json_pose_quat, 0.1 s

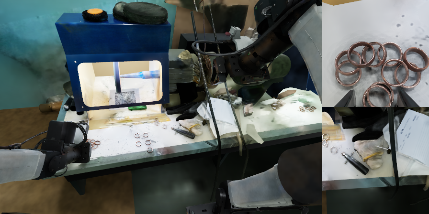R 277 -288 323, 48 2 -88, 1 -100 -1, 98. L 281 196 21, 63 -8 -78, -13 -99 0, 36. Camera -84 -3 569, 72 -17 -68, -16 -98 8
{"right": {"position": [0.277, -0.288, 0.323], "rotation": [0.007, -0.969, -0.005, -0.247], "gripper": 0.098}, "left": {"position": [0.281, 0.196, 0.021], "rotation": [0.020, 0.940, -0.062, 0.334], "gripper": 0.036}}

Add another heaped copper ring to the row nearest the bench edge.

{"right": {"rotation": [0.007, -0.969, -0.005, -0.248]}, "left": {"position": [0.282, 0.196, 0.021], "rotation": [0.019, 0.940, -0.061, 0.335], "gripper": 0.035}}
